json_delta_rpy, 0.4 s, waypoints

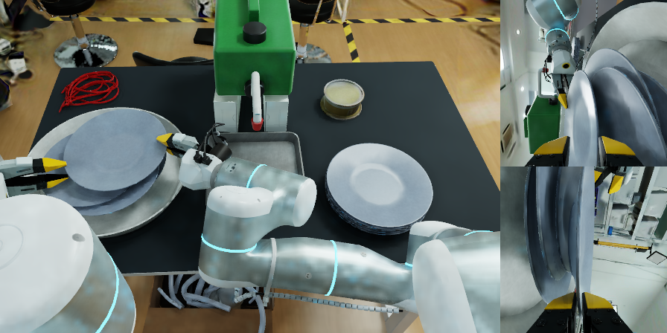R 743 225 98, 50 84 -20, 0 23 97, 5. L 653 439 101, 39 -89 -22, -14 18 -97, 29. Camera 57 38 845, 63 -2 -78, -2 -100 1

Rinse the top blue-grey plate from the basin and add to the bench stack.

{"right": {"position": {"x": -4.6, "y": 4.2, "z": 1.1}, "rotation": {"roll": 0.4, "pitch": 0.1, "yaw": 0.7}, "grip": 0.00}, "left": {"position": {"x": 0.0, "y": 1.1, "z": 1.4}, "rotation": {"roll": 0.0, "pitch": -0.2, "yaw": -0.3}}}
